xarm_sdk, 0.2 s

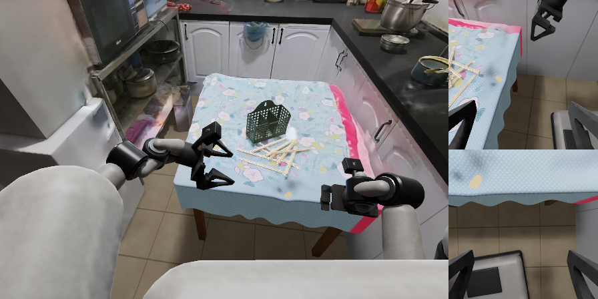R 402 -277 158, 42 -7 -90, -17 -99 -1, 89. L 433 43 282, 1 -89 -45, -100 -1 0, 89. Base. Camera 64 58 725, 70 0 -71, 0 -100 0
right.set_servo_cartesian([402.1, -276.6, 158.1, -179.6, -25.2, -9.9])
right.set_gripper_position(843)
left.set_servo_cartesian([433.3, 43.1, 282.0, -179.6, -63.4, -90.1])
left.set_gripper_position(842)
base.move(0.0, 0.0, 0.0)

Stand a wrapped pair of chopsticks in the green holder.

right.set_servo_cartesian([402.1, -276.6, 158.1, -179.6, -25.3, -9.9])
left.set_servo_cartesian([433.4, 43.0, 282.1, -179.6, -63.5, -90.0])
base.move(10.4, 0.7, 0.4)
